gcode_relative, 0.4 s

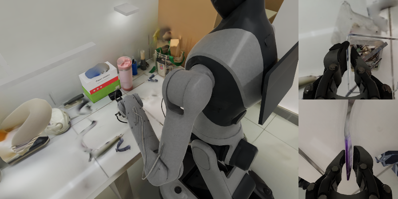R 280 -181 27, 28 24 -93, 65 -76 0, 14. L 367 245 69, 52 -19 -83, -18 -98 11, 2. Camera -205 595 893, 49 -46 -74, -69 -72 0

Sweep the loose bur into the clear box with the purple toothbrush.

T1 G91 G1 X4.6 Y11.6 Z13.8 A0.5 B-0.4 C-0.5 S0.0
T2 G91 G1 X-54.5 Y4.2 Z-1.6 A-0.1 B-0.1 C3.3 S0.0
